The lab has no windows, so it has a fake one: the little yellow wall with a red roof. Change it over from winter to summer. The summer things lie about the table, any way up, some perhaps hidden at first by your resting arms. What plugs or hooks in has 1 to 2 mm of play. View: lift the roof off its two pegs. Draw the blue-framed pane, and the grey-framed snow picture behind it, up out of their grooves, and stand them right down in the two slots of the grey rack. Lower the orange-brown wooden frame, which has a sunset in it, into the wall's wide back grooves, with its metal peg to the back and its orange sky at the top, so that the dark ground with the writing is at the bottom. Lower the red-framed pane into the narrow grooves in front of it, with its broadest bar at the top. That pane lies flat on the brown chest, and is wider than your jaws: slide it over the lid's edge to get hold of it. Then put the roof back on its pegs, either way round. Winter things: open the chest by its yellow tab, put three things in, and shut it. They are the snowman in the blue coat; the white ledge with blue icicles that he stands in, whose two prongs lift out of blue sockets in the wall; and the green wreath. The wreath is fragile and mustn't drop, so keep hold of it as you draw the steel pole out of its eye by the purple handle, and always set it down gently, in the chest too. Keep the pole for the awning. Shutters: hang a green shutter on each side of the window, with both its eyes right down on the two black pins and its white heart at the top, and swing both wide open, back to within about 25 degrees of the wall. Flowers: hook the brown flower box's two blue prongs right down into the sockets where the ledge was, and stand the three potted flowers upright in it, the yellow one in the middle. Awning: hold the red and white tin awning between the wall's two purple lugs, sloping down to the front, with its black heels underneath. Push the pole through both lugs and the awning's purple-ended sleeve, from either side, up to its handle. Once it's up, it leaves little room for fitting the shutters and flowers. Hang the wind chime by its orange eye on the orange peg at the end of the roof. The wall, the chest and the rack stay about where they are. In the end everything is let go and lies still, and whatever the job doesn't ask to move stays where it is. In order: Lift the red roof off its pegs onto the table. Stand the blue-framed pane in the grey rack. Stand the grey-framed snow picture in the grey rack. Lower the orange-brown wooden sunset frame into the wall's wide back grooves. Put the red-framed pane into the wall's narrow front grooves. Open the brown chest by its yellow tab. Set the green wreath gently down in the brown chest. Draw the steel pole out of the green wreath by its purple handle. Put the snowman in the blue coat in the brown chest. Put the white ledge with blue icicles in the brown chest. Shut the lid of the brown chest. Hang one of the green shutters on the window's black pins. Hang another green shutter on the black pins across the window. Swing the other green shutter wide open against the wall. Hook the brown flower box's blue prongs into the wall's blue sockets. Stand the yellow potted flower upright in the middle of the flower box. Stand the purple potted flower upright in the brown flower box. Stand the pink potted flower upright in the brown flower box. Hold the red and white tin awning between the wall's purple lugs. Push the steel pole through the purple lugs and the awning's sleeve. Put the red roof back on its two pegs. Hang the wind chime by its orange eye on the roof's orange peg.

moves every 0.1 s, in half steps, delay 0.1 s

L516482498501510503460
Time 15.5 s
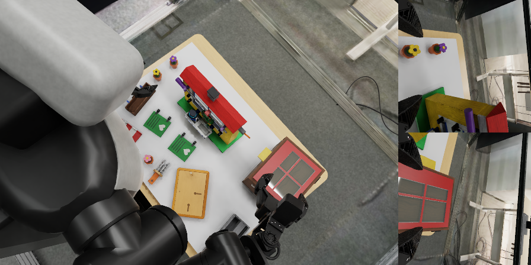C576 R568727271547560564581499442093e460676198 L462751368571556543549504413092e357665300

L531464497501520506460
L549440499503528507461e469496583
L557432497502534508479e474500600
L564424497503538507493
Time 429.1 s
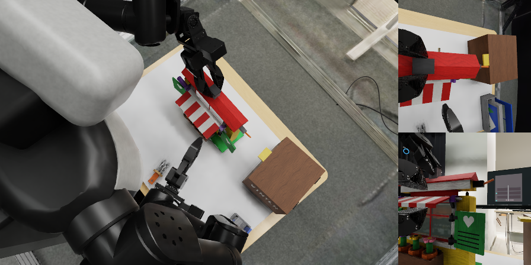C576 R503737306551497586503600502029e513678225 L514719336535581454423497436024e411667373

L499506497
L499508497
L499508497
L498508499
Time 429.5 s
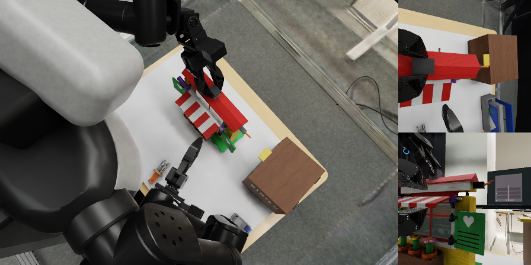C576 R503737306551497586503600502029e513678225 L514720336535581454423497436024e411667373

L498510499
L498512499
L500514500
L500508500
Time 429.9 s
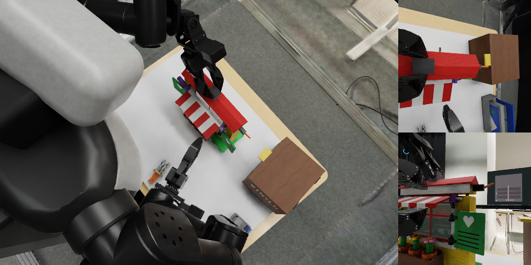C576 R503737306551497586503600502029e513678225 L514721336535581454423497436024e411668373

L500504500
hold
hold
L498502499502500501518
L498502499502500501518
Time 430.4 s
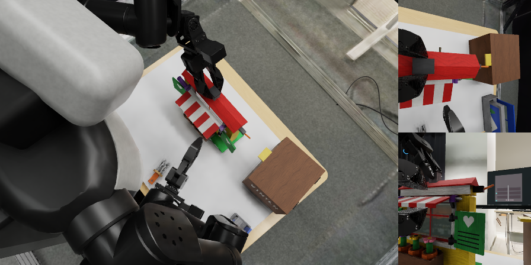C576 R503737306551497586503600502029e513678225 L514722336535582454423497436025e411668373

L501500498501502498515
L500500500500500500506
hold
hold
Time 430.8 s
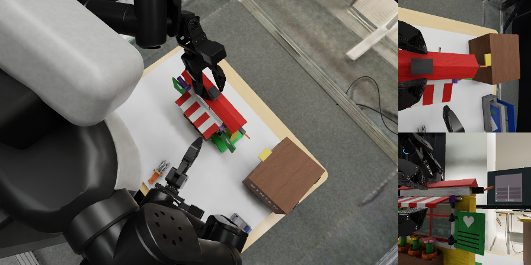C576 R503737306551497586503600502029e513678225 L514722335535581454423497436041e411668373

hold
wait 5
R494504501502504511500 L493486507
R488508499503508521500 L486470517
R482510498502510530500 L486460529
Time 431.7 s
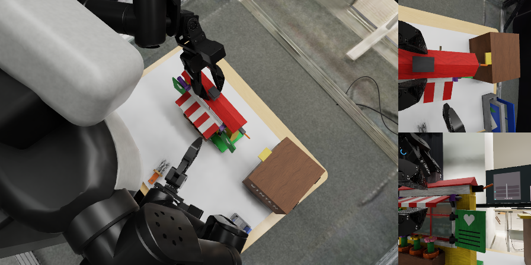C576 R502738306554500584496600503029e513678224 L512719336534581453423496437041e410667374

R478512497503510536500 L486458529
R477512499504512537500 L492474519
R478512497503512536500 L499490509
R478512497503512536500
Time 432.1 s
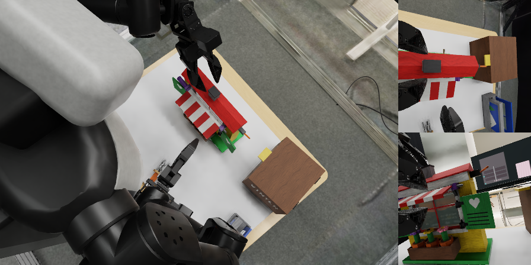C576 R498740305559512580471595507029e512678222 L511714340535581454423497436041e408665376

R478512497503512538500
R477512499503512538500
R477510499503512536500e490500472
R477510499503512536500e489498469
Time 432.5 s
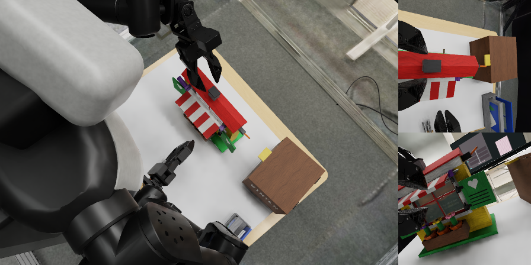C576 R494743305560527575447584512029e511678219 L511714340535582454423497436041e408665376

R477512494504512537500
R478512497504512537500
R478512497502512537500
R478510500503510538500
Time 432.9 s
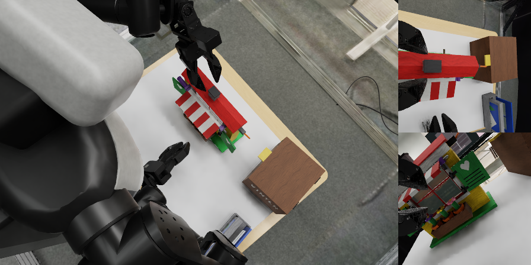C576 R489746304557542571428566520029e510677214 L511714340535582454423497436041e408664376

R478510500504510537500
R478510497503512536500e494496477
R477510499503512536500
R478510497503512536500
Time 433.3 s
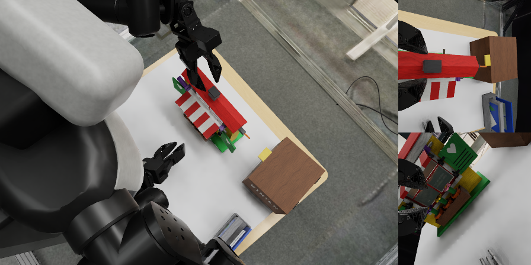C576 R484748304550554568415544527029e510676210 L511714340535582454423497436041e408664376

R478510497503512536500
R476510496504512537500
R477512494504512537500
R476518482503512536500
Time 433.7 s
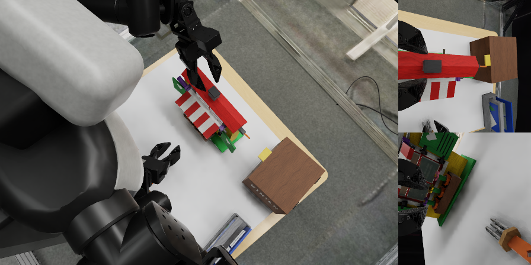C576 R479751303539565565409519536029e510674205 L511714340535582454423497436041e408664376

R476520474503512536500
R472526459503510536500
R473530451503512536500
R472536441500512536500
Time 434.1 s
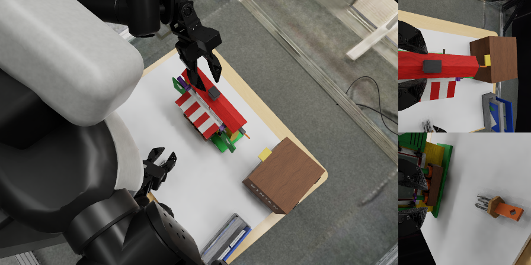C576 R474756296526572565411493544029e510670198 L511714340535582454423497436041e408664376

R472536441501510534500
R472538438501510534500
R473536439499510533500
R485522461499506519500
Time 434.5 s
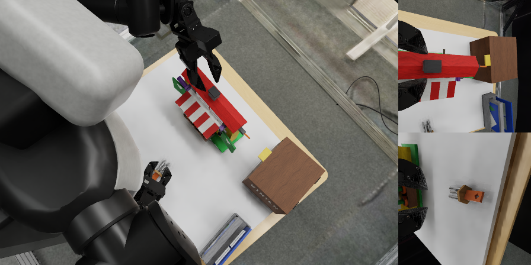C576 R468763285511576564419470550029e509667191 L511714340535582454423497436041e408664376

R488518468500506514500
R482518469501508520500
R484520466499506519500
R488516475500504514500
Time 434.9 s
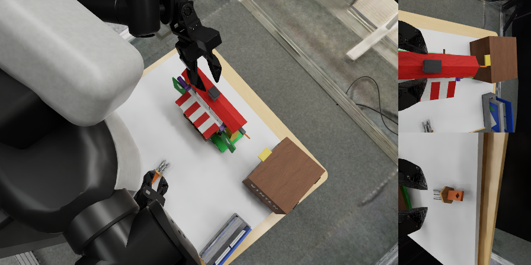C576 R465766279505576564426459554029e508665188 L511714340535582454423497436041e408664376

R496510485500502507500
R496506488501502506500
R495506489502502508500
R494508484500502507500
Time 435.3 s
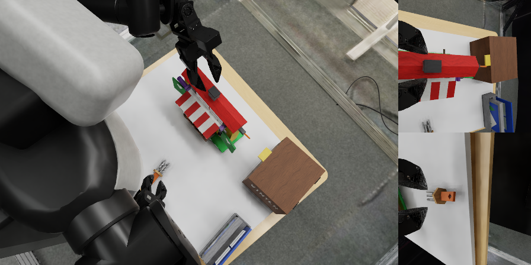C576 R463768276501576565429455554029e507664187 L511714340535582454423497436041e408664376

R496508488501504506500e491496489
R493508488500502507500
R494508487500502507500
R497506491501502506500
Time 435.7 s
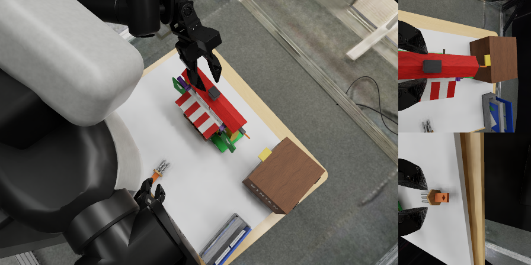C576 R462769274498576565432451555029e507663186 L511714340535582454423497436041e408664376

R497504493
hold
hold
hold
